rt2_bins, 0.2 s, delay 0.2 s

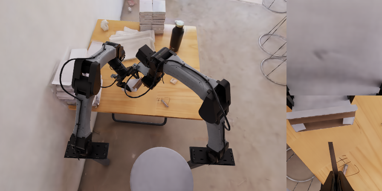R 307 9 168, 16 14 -98, 80 -59 5, 6. L 351 98 89, -37 -62 -69, 87 -50 -2, 86. Camera -143 26 867, 48 2 -88, 4 -100 0

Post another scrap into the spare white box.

0 128 128 128 128 129 129 255 128 128 128 128 128 128 38
